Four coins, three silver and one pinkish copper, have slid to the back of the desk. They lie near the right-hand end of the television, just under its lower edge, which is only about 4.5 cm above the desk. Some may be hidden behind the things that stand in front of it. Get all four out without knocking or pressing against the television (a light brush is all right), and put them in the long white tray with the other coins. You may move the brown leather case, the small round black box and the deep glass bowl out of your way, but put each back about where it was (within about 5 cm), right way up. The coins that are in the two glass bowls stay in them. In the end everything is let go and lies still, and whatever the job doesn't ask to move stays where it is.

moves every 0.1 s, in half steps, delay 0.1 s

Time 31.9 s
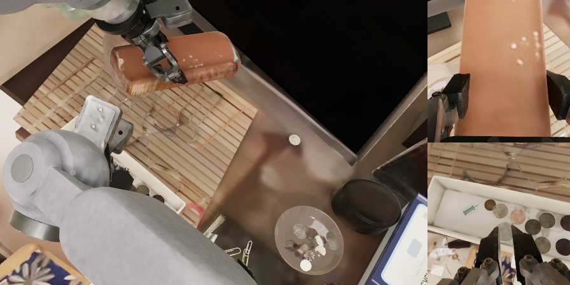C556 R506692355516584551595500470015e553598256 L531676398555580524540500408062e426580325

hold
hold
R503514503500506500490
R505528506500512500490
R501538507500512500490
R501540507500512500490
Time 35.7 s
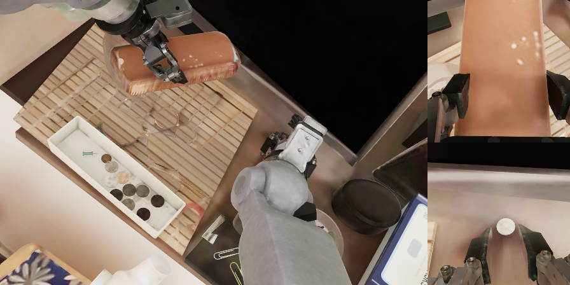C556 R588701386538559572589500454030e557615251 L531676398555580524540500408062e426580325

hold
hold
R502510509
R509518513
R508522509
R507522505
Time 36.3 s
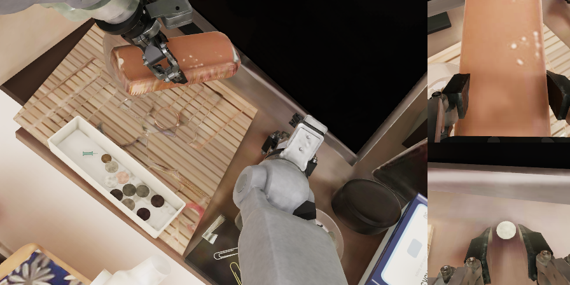C556 R589703388537558572589500454030e554617253 L531676398555580524540500408062e426580325

R503516503
R498512501
R496508498500500500478
R496508498500500500478
R495508497500500500484
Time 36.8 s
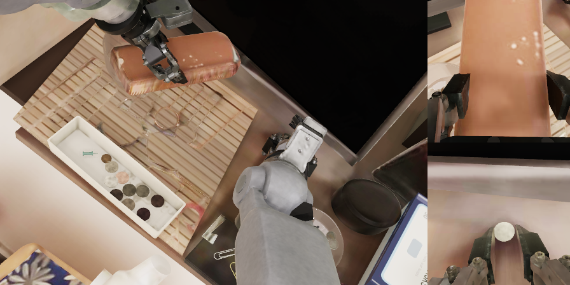C556 R589705389538558572589500454015e552620254 L531676398555580524540500408062e426580325

R497506497500500500494
R497506497497500500494
R499506496497500500494
R495490488
R490474479
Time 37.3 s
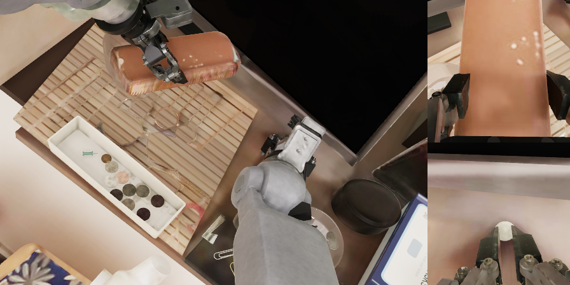C556 R589705388538558572589499454015e555617252 L531676398555580524540500408062e426580325

R482448463
R473430450
R457418437e569406449
R443416430e559404449
R424430433497496503490
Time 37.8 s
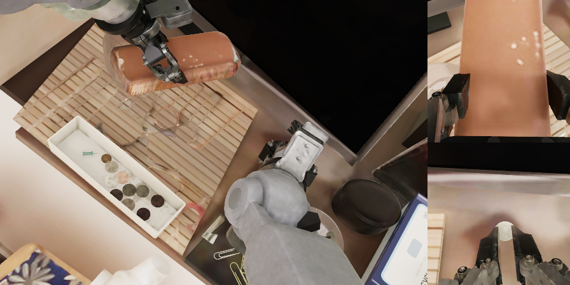C556 R582690375539558571588499453015e566604244 L531676398555580524540500408062e426580325

R406450436492498507490
R386472447488498508490
R379482457488498508490
R377494461487498509490
R374502460487498509490
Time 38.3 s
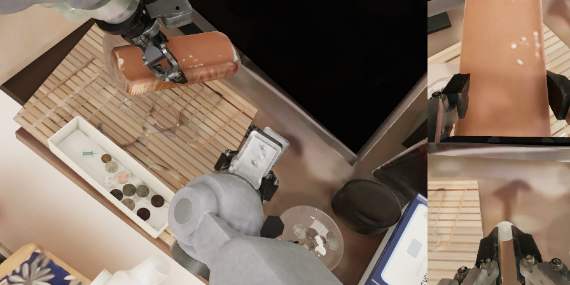C556 R557685361536568564588500452015e569593242 L531676398555580524540500408062e426580325

R378508462488498508490e469484532
R378514462488498508490e466490534
R385522461487500506490
R387528463488500508490
R405528469490498506490
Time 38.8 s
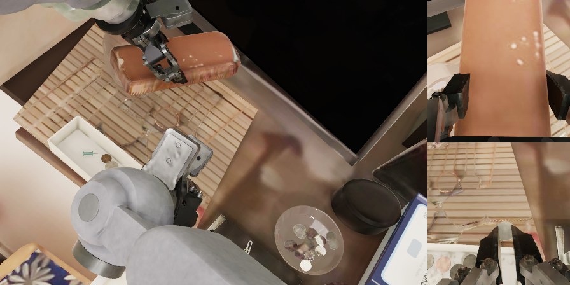C556 R530689351532577556587500451015e562592248 L531676398555580524540500408062e426580325

R425524474491498505490
R463510487
R483504496e500516500
Re505514496
hold
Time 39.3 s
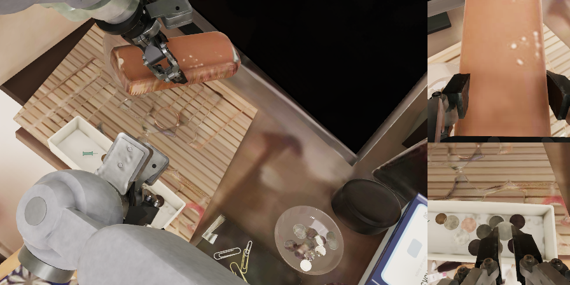C556 R520692348529579553588500452015e558595252 L531676398555580524540500408062e426580325

hold
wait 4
R501512502
R503524503
R501534504
R498538504500502500490e495536504
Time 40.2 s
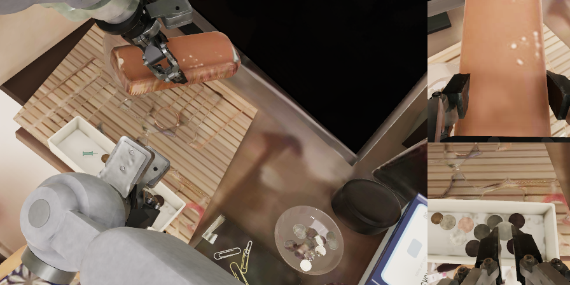C556 R521695348530580553588500452015e559598252 L531676398555580524540500408062e427579325

R500536506e495536504
R497538503 Le512488495
R495520504501500502516 Le512488495
R496508501501500502516
R497500503500500500514
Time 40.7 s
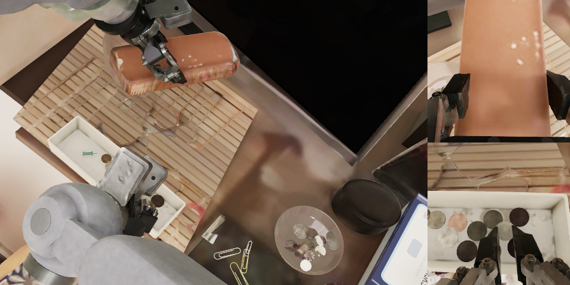C556 R521702349530579553587500451025e558603253 L530676398555580524540500408062e428578325

R498500501500500500505
hold
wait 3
R497476500 L514502488
R497450500 L526506478
R502412493 L544510457
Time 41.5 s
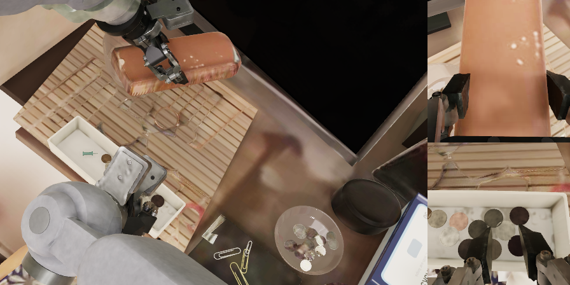C556 R521698348530580552587500451030e559600251 L533676396555580525540501408062e429578324

R507392481 L554514446
R513402447506496498500 L568518431
R519422418507494496500 L574520426
R522444394506494498500 L576524422
R523448391507494496500 L574524423
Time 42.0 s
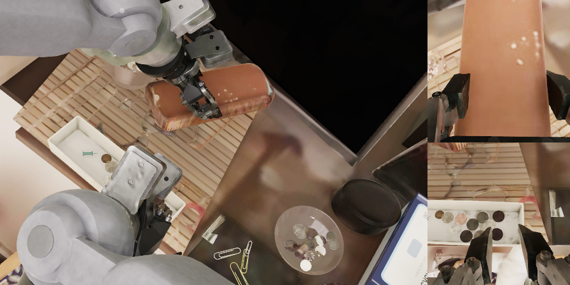C556 R524678334530577556588500452030e568588241 L549679381555579525540501408062e437579322

R523452391505496496500e538424428 L572524425
R520452391505496496500e530416427 L574526426
R522454418506494495500 L566536441
R517468433503496497500 L557542456
R510484465e505466472 L540554482e533560495
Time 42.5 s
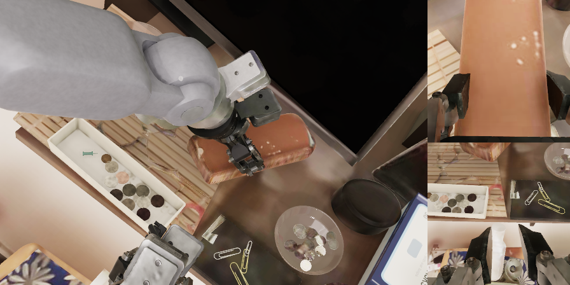C556 R529668311530574560589500455030e577575226 L566687365555580524539501408062e449584319

R504492489e492470494 L536560493e529570497
R503496500 L526562499
L523554502
L514540507
L507530508
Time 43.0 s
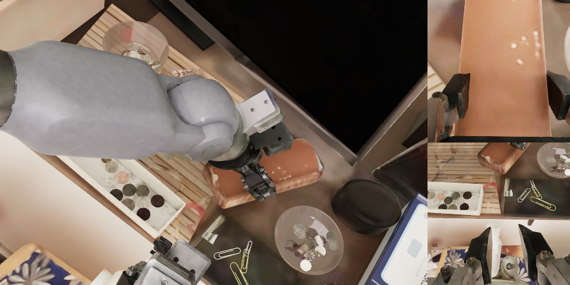C556 R530667309530574560589500455030e577571224 L573699364556580524539500408062e456596318

Re493484504 L500524506
Re491482502 L498522504e497530503
L497516503e493524504
L498508501
L495504504
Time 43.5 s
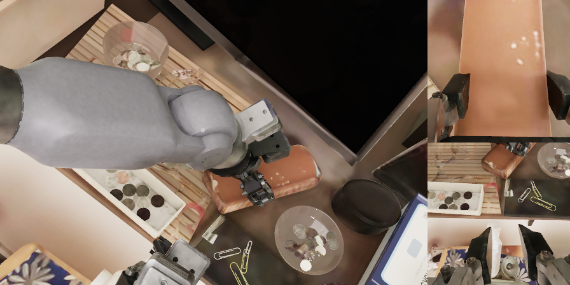C556 R529667309530574560589500455030e576570224 L574702364556580524539500408062e457601317

L495504504
L495504504
L495504504
L495504504
L495504504
L497504503
L497502503
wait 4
L497502500501498502527
L497502500500498500527
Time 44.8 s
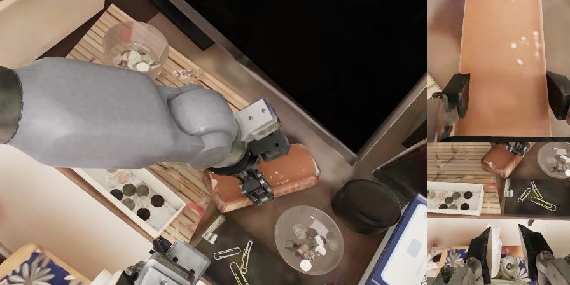C556 R529667309530574560589500455030e576569224 L573703365555580525540501409066e457601317

L502502496500500500521
L502500496500502500508
L503500495
L503500495
L503500495
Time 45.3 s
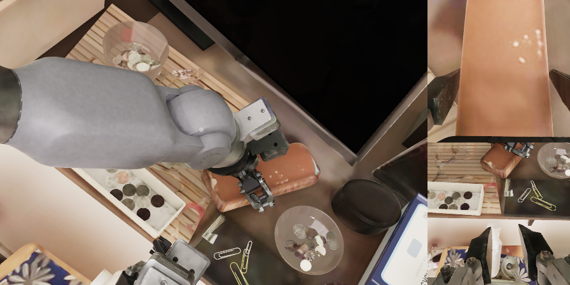C556 R529667309530574560589500455030e576569224 L573703365555580525540501408087e455599318

L502500496
L493484492
L484466487
L472436482
L465420475
L461414470
L461416467e434442515
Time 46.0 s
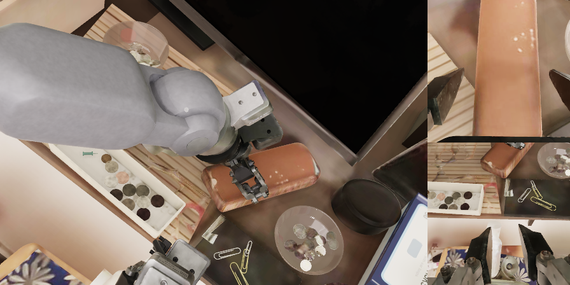C556 R529667309530574560589500455030e576569224 L565689363555580526541501409087e446590322

L468432469e445456510
L478446474
L492472481
L498490491
L502500493
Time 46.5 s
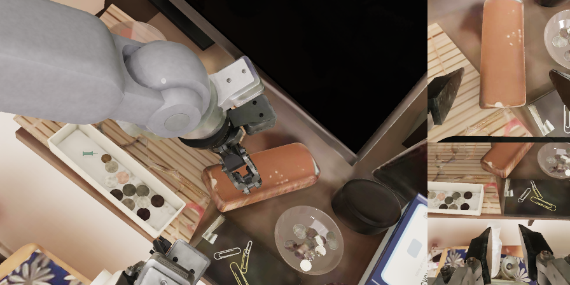C556 R529667309530574560589500455030e576569224 L560678359555580525540501408087e437582324

L502500496
hold
L502500496
L502500496
L502500496
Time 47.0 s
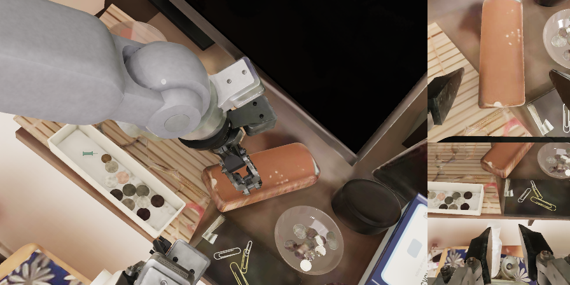C556 R529667309530574560589500455030e576569224 L559678359555580525540501408087e437582324

L502500496
L502500496
hold
hold
hold
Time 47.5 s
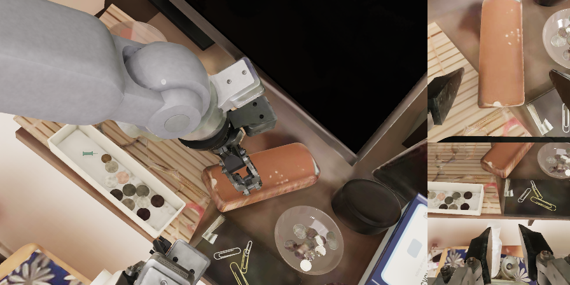C556 R529667309530574560589500455030e576569224 L560678359555580525540501408087e437582324

hold
hold
hold
hold
hold
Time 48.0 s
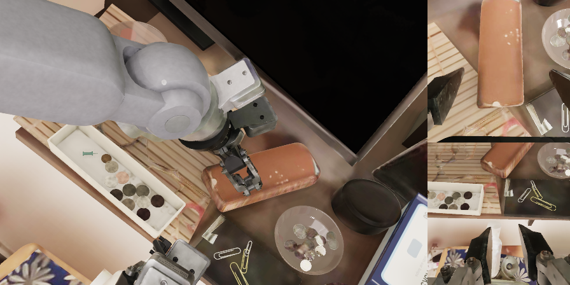C556 R529667309530574560589500455030e576569224 L560678358555580525540501408087e437582323

done
